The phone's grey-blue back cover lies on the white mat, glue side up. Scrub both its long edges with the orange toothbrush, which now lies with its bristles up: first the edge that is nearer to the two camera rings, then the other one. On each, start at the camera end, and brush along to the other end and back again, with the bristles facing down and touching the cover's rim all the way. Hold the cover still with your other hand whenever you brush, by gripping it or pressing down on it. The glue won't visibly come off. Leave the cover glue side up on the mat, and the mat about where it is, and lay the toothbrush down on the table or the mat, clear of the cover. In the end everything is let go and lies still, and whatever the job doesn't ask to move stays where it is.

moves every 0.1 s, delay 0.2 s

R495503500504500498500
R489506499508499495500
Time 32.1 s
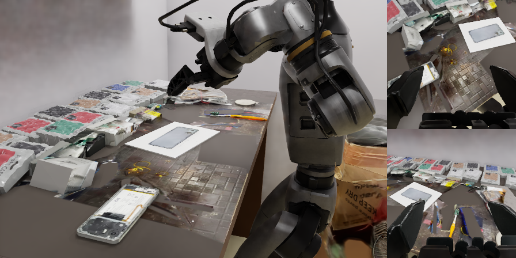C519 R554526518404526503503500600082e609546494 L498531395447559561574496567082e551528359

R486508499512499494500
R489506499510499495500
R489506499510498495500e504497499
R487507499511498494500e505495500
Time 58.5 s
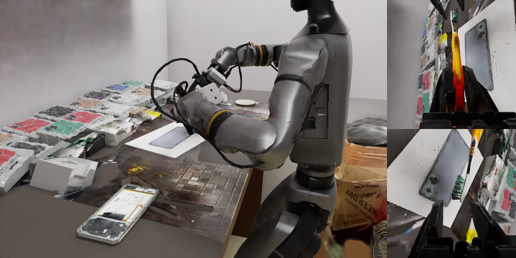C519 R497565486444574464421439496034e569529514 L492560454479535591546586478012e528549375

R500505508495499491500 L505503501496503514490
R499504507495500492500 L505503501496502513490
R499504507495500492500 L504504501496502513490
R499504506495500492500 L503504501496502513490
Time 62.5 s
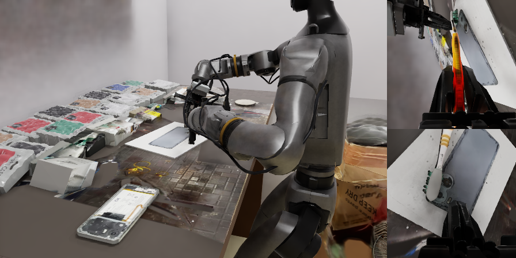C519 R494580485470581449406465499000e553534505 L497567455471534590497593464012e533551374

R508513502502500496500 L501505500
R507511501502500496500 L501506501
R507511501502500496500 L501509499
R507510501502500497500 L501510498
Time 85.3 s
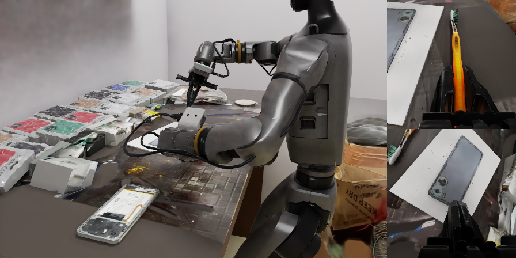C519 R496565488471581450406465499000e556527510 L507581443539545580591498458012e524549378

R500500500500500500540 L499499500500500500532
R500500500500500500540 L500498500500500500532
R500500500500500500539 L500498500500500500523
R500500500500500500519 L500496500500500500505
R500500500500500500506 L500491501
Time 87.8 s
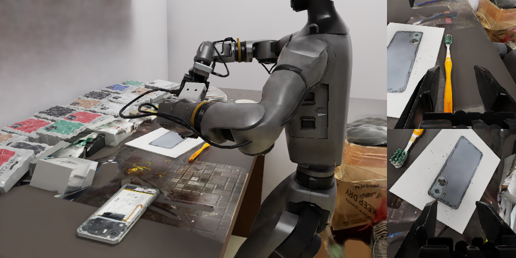C519 R496565488470581450406465499049e556526510 L507567443539545580591497458042e522541374

L499493500
L499493500
L499495500
L499497501
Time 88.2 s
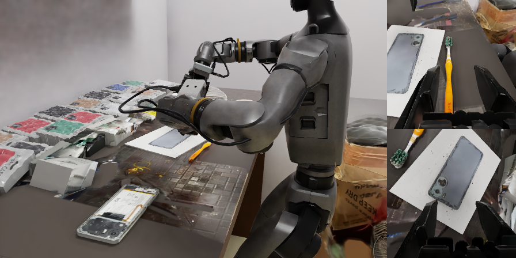C519 R496565488471581450406465499049e556526510 L507564443539545580591498458042e522540374

L499498501
L499498501
hold
L499498500
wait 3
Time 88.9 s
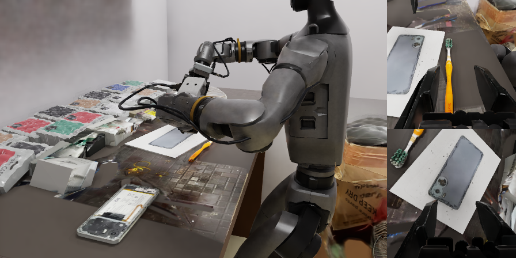C519 R496565488471581450406465499049e556526510 L507564443538545580591498458042e522540374

hold
hold
hold
hold
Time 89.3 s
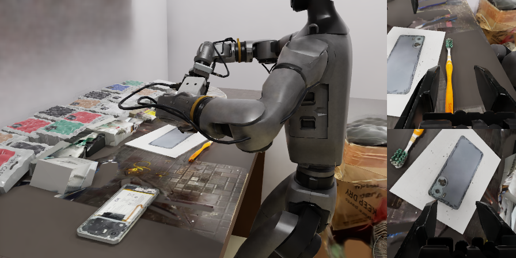C519 R496565488471581450406465499049e556526510 L507564443538545580591498458042e522540373

hold
hold
hold
hold
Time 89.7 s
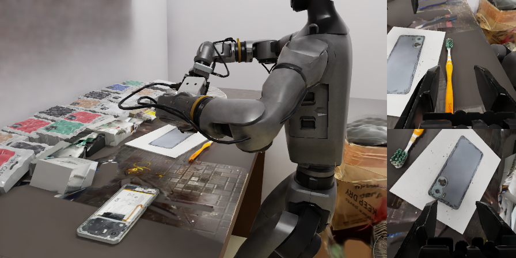C519 R496565488471581450406465499049e556526510 L507564443538545581591498458042e522540373

hold
hold
hold
hold
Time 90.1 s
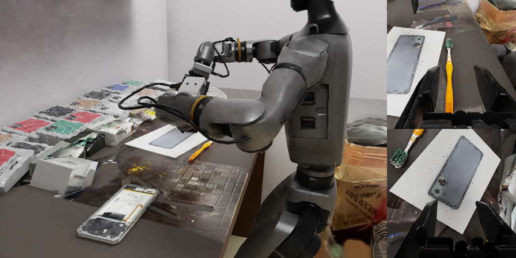C519 R496565488470581450406465499049e556526510 L507564443538545581591498458042e522540373

done
